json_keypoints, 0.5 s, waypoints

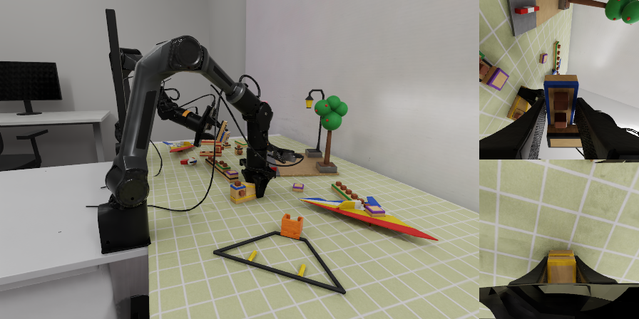R 334 -197 15, 1 0 -100, 21 -98 0, 31. L 292 -4 148, 69 -66 -30, 37 -4 93, 31. Camera 32 -842 319, 35 89 -28, 93 -36 1
{"right": {"points": [333.2, -197.1, 134.5, 328.6, -171.8, 14.6, 339.4, -221.4, 14.5]}, "left": {"points": [209.6, 75.1, 184.2, 301.3, -5.4, 171.7, 282.5, -3.5, 124.5]}}

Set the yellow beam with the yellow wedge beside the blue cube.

{"right": {"points": [342.0, -192.8, 175.2, 343.0, -170.1, 57.0, 344.2, -189.9, 54.8]}, "left": {"points": [209.7, 75.1, 184.2, 295.6, -4.8, 157.3, 288.2, -4.1, 138.7]}}
